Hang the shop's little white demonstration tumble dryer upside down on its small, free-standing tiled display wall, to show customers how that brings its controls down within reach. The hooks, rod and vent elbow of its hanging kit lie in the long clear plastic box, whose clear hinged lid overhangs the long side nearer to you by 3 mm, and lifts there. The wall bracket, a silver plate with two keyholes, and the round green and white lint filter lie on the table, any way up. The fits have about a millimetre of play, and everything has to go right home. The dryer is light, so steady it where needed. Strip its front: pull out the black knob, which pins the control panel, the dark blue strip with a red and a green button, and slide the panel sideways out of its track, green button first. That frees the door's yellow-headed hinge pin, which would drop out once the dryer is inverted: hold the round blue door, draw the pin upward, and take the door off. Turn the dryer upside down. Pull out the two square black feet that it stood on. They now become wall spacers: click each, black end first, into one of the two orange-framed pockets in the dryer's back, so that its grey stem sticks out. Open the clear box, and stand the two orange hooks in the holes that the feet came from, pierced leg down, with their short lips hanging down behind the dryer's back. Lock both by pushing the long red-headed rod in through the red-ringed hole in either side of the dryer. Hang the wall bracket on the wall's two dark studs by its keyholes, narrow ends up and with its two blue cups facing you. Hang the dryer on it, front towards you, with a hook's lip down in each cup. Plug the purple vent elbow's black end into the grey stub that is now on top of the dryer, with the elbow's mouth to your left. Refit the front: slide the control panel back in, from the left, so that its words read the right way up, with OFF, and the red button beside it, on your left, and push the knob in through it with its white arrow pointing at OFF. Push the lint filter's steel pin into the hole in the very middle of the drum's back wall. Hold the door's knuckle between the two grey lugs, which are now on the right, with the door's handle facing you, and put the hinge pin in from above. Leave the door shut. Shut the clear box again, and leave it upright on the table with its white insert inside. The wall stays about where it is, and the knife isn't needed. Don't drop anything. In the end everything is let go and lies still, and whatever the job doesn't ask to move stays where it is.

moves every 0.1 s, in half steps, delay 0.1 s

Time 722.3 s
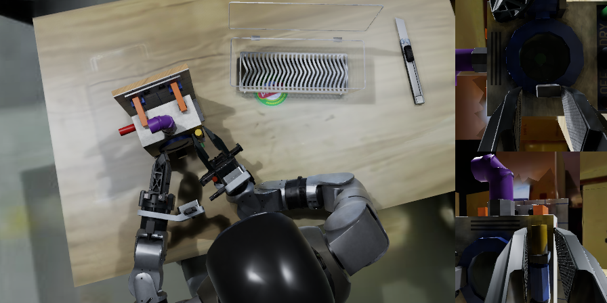C580 R481697293449450571581500558020e547708265 L466708284514500599501600500030e466708193

hold
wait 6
R505502491 L499504491
R510508485 L498510482
R513510481 L495508473
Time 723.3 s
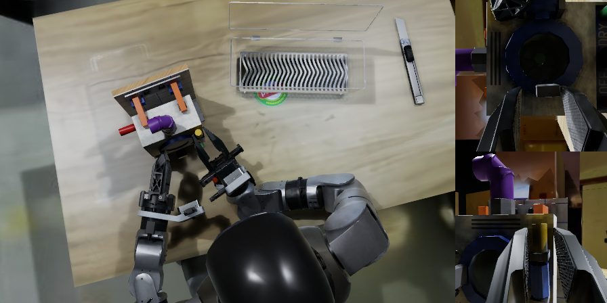C580 R481698292450450571581500558019e547708264 L466708283513500599501600499031e466708192

R513508481 L495504468
R513508481 L496500466
R513508483e512506474 L497496469
R517506483507502494525e521506474 L502498471496508492500
